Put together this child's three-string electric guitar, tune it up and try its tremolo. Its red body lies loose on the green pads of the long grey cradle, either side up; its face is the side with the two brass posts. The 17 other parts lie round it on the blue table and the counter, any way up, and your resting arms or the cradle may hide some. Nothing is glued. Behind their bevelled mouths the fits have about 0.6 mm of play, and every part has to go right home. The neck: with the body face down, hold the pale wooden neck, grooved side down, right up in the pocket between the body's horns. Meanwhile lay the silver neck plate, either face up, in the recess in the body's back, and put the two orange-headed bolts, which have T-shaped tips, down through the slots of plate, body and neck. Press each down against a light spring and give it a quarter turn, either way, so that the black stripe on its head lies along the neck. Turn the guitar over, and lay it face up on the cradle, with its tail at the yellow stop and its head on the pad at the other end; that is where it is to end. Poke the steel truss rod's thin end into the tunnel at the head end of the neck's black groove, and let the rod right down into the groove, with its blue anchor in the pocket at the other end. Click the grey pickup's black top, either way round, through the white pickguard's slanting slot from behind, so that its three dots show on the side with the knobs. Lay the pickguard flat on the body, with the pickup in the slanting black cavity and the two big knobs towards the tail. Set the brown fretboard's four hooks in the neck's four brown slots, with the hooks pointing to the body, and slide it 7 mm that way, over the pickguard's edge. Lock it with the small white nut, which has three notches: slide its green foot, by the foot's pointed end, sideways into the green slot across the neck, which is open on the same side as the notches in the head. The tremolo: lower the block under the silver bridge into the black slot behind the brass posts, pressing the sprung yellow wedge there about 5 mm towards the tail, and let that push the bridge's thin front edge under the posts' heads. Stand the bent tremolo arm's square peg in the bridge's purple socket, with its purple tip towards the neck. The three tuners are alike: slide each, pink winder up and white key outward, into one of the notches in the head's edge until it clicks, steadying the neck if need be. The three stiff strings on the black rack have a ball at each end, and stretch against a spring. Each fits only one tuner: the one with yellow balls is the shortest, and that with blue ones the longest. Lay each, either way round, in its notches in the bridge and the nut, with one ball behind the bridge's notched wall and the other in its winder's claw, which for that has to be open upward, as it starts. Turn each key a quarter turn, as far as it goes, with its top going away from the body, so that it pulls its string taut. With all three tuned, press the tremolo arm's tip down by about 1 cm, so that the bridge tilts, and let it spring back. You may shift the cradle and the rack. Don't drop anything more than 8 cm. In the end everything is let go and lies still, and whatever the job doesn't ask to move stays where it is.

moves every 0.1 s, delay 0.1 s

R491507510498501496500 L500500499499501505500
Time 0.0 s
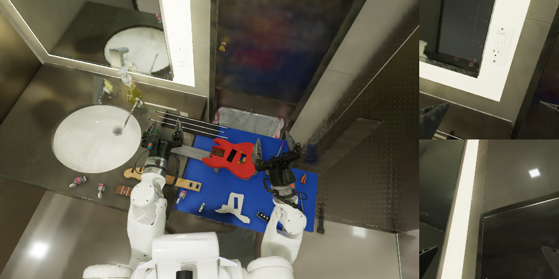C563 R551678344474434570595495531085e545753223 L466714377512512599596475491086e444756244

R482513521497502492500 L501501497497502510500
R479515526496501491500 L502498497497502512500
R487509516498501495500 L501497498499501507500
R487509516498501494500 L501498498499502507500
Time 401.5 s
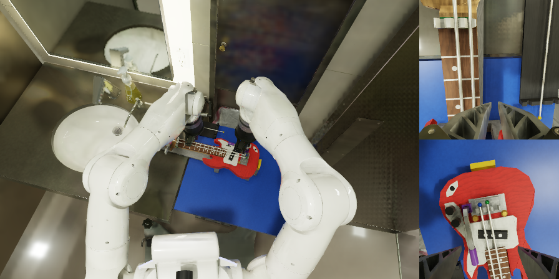C563 R536721355500600500458500409046e553625281 L491740375508599512525486596010e450644298

L476505530505499503506
L478506529506499503500
L479508529506499502500
L478510528505499502500
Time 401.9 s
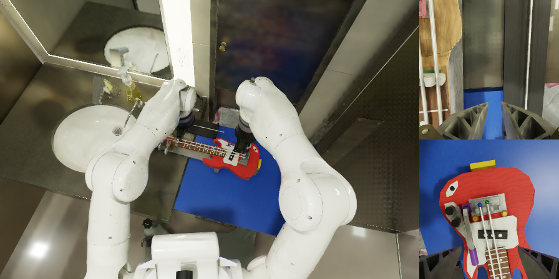C563 R536721355500600500458500409046e553625281 L482744385504598518525481595015e450649302

L478511527505499502500
L480512527505500502500
L480513527505500502500
L481513525505499502500
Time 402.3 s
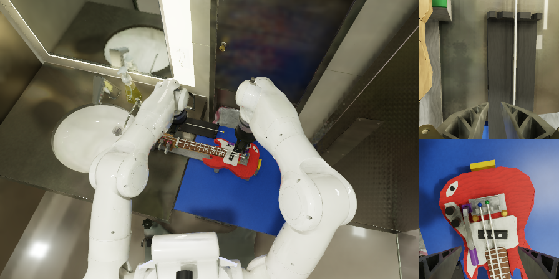C563 R536721355500600500458500409046e553625281 L473750395500597523525477594015e449655305

L488506517503499501500
L491504514503500500500
L491504516504500500500
L490505514503499501500
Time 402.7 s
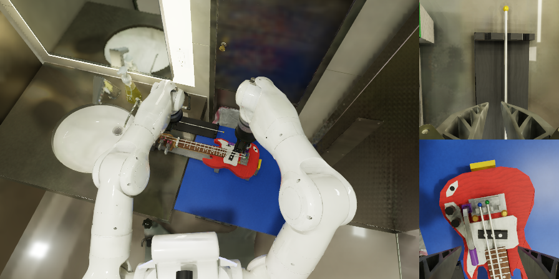C563 R536721355500600500458500409046e553625281 L468755401498596527525474593015e448661307

L492503512
L494501511
L495500510502500501500
L496500509
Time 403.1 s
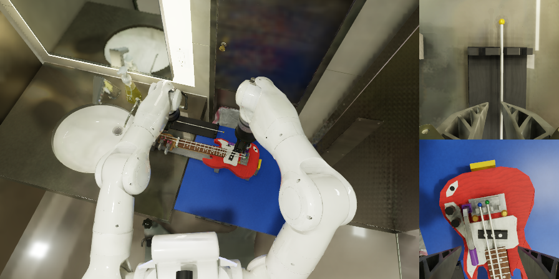C563 R536721355500600500458500409046e553625281 L464758404497596528525474593015e448665309

L497500508503500500500
L496500508
L495499507
L497498506
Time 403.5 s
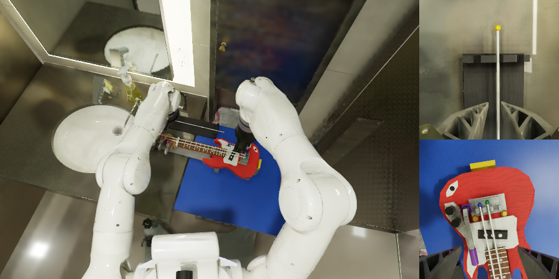C563 R536721355500600500458500409046e553625281 L463759406497595530525472593015e448666309

L499496505
L499495504
L500496504
L500496504
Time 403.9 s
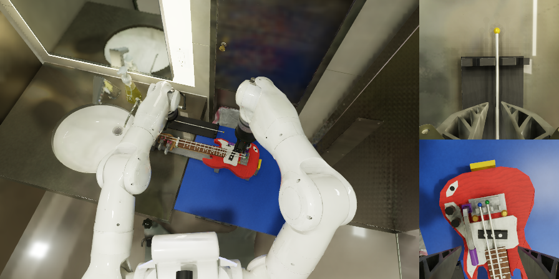C563 R536721355500600500458500409046e553625281 L463760406497595530525472593015e447667309

L500496504
L500497503
L500498502
hold
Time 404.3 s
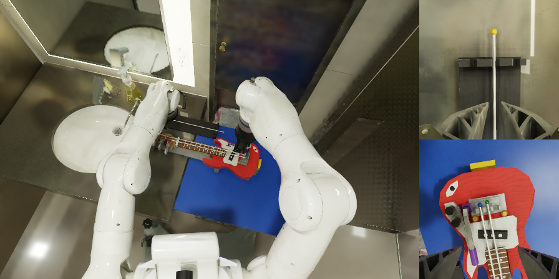C563 R536721355500600500458500409046e553625281 L463759407497595530525471593015e447668309

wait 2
L499507502
L499513504
L499515502
L500512502
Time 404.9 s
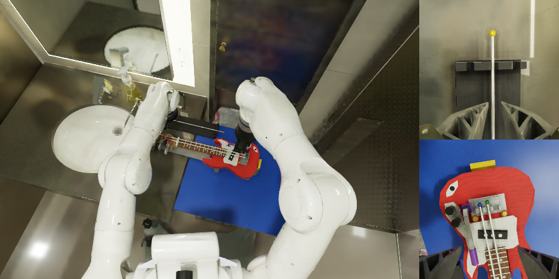C563 R536721355500600500458500409046e553625281 L462762408497595531525471592015e448671310

L499509503500499500500
L500508502
L500505501
L500505501
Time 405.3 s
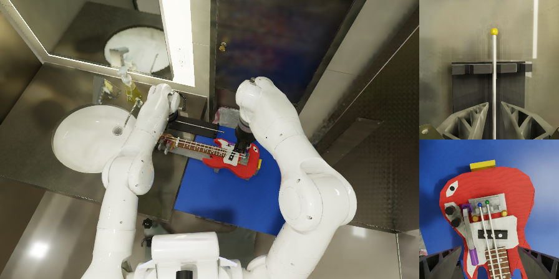C563 R536721355500600500458500409046e553625281 L462765409497595531524471593015e448675311

L499507501
L500508501
L500506501
L500503501
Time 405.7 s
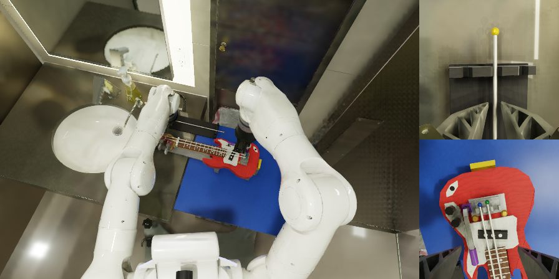C563 R536721355500600500458500409046e553625281 L462767410497595531524471593015e449678311

hold
hold
hold
hold
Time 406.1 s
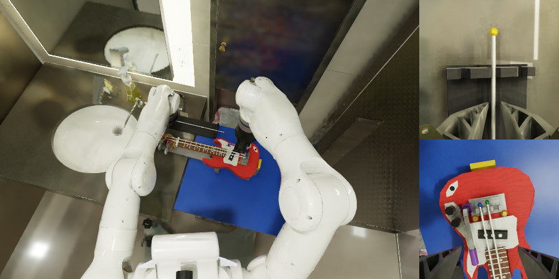C563 R536721355500600500458500409046e553625281 L462768410497595531524471593015e449679311

L500500499500500501484
L500500499500500501484
L501500500500500500495
hold
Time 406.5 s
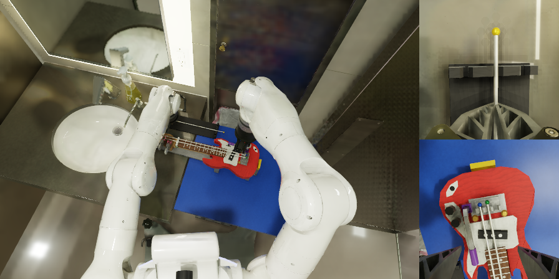C563 R536721355500600500458500409046e553625281 L462768410496595531524471593002e449679311

hold
hold
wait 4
L501488498
L501476496
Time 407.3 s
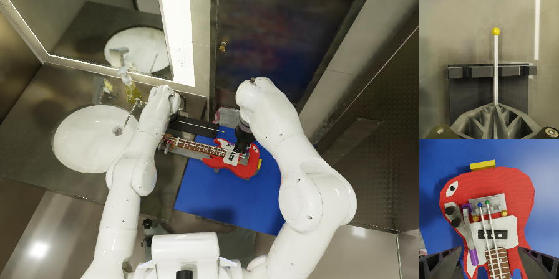C563 R536721355500600500458500409046e553625281 L462767409496595530524471593002e449677311

L505461487499500500498
L510455477497500501498
L513452472497500501498
L513453470497500501498
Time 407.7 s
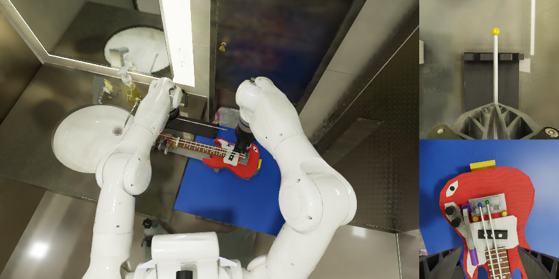C563 R536721355500600500458500409046e553625281 L465752403495596528524474593002e448662307

L513456466496500501498
L514459463495500501498
L513473463494500501498
L512485466494500501498
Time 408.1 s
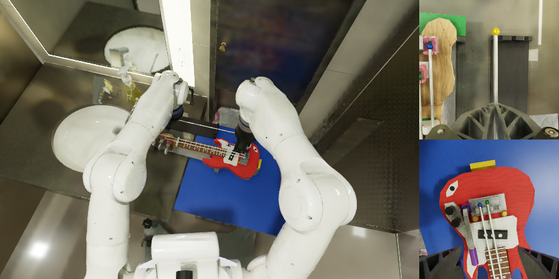C563 R536721355500600500458500409046e553625281 L470735389494597522524480595002e449646300

L511491465494500502498
L507494479497500501498
L508502480496500501498
L509508475495500501498
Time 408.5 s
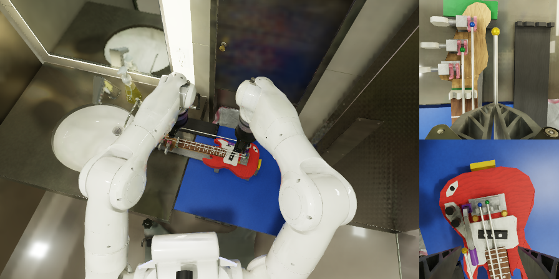C563 R536721355500600500458500409046e553625281 L474731378492598516524487596002e451640295

L511508474496500501498
L506505484497500501498
L506508490
L506511492
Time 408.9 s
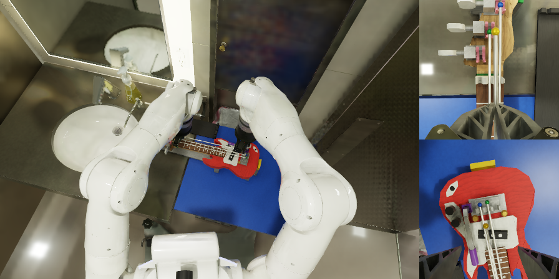C563 R536721355500600500458500409046e553625281 L477734370490599510524492597002e452638293

L505512492499500500498
L504508494
L504507496
L504507495499500500498
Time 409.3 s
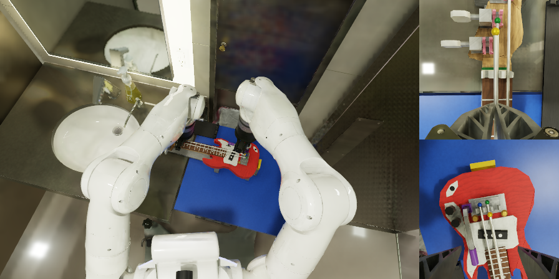C563 R536721355500600500458500409046e553625281 L479738368490599510524493597002e453638294

L503507495e497504504
L503507496e496504505
L503506496499500500498
L502503498
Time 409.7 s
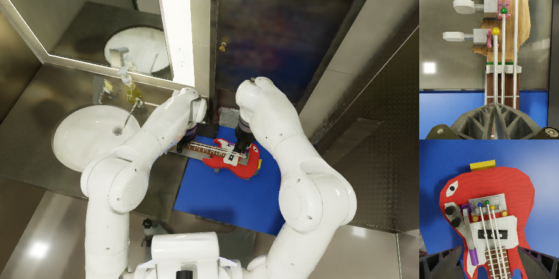C563 R536721355500600500458500409046e553625281 L480740366490599509524494597002e452639294

hold
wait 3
L500503500
L500506500
L500506500
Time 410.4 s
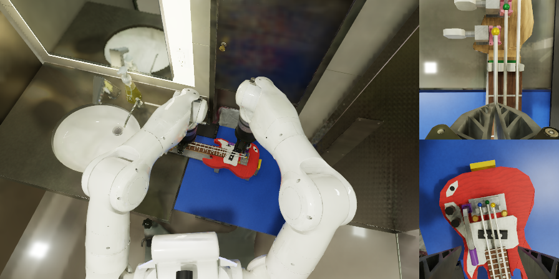C563 R536721355500600500458500409046e553625281 L481741366490599508524494597002e452640295

L500506499499501500498
L500507500
L500506500
L500502501
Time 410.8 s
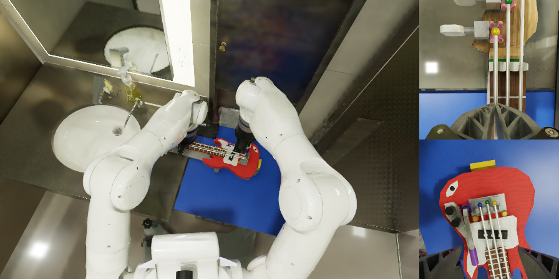C563 R536721355500600500458500409046e553625281 L481744366490599508525495597002e452641296

hold
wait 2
L498503500500501500498
L498505500
L499507499
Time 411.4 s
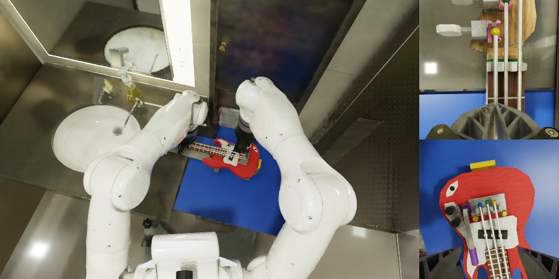C563 R536721355500600500458500409046e553625281 L481745366490599508526495597002e452641296

L499508500
L499505500
L499502499
L499502499
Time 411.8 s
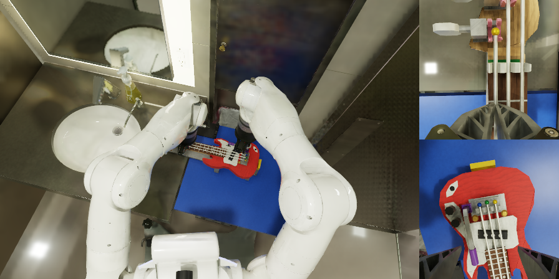C563 R536721355500600500458500409046e553625281 L481746366490599508526495596002e452642296

L499502499
L499502499
L499502499
L499502499
L499502499
L499502499
L499502499
L499502499
L499502499
L499502499
L499502499
L499502499
L499502499
L499502499
L499502499
L499502499
L499502499
L499502499
L499502499
L499502499
L499502499
L499502499
L499502499
L499502499
L499502499
L499502499
L500501499
L500500500
L500501500500500500514
L500501500500500500508
L500501499500500500505
hold
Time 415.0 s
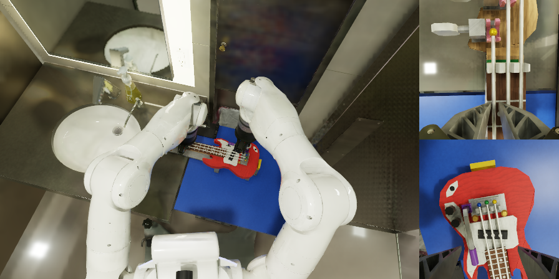C563 R536721355500600500458500409046e553625281 L481746366490599508526494596011e452642296

hold
hold
hold
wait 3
R507513500500497500472 L500492499
